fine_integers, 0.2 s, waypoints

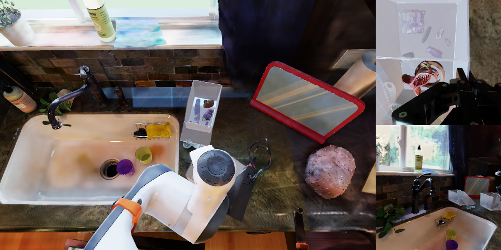R 320 -216 133, 11 -4 -99, -94 32 -11, 4. Camera 165 -171 850, 47 7 -88, 13 -99 -1
31984,-21643,13294,-17945,24968,-1419,422

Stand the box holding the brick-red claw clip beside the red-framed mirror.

36787,-25889,13441,-12917,28221,-1249,0
